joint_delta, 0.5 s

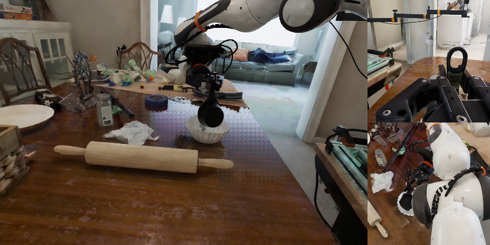R joints -27 64 -11 -59 52 43 31, 503 -112 177, -44 90 -4, 90 44 -1, 22. Camera 464 515 332, 17 -90 -41, -97 -22 7

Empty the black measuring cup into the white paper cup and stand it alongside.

R431667569741584411650479
